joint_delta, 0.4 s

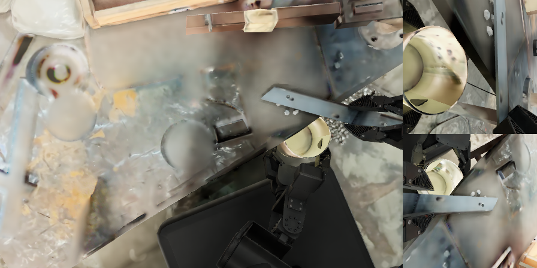R joints 49 -35 -4 -126 2 18 36, 222 -204 21, 39 55 -74, 82 -57 0, 36. L joints 10 5 -54 -60 -1 -16 19, 227 -125 -100, 70 -53 -47, -61 -79 -1, 94. Camera 208 134 861, 9 -6 -99, -34 -94 2

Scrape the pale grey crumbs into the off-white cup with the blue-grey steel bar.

R548511511476525491476464 L499535478477532495509459
